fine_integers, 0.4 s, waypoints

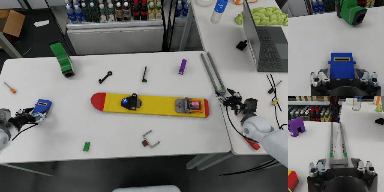R 652 -383 18, 86 14 -50, 16 -99 0, 67. L 568 540 21, 69 -14 -71, -20 -98 0, 74. Camera 168 37 896, 47 -1 -88, -3 -100 0
65245,-38284,1836,-26404,-2121,-15315,6682,56839,53996,2066,28217,-2815,11623,7423

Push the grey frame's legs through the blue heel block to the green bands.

66447,-38167,1114,-26427,-2113,-15317,6710,57794,53818,943,28233,-2864,11584,7537
